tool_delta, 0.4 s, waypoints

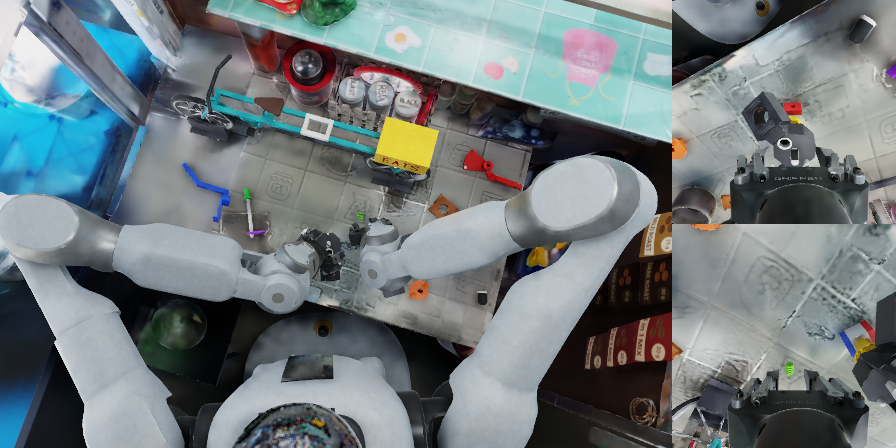R 64 1139 205, -11 91 39, -96 0 -27, 32. L -9 1097 152, 28 91 32, -75 0 67, 61. Camera 1182, 0 98 18, 100 0 0

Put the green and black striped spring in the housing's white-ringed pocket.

R499499533501500502492 L500500488501500500505
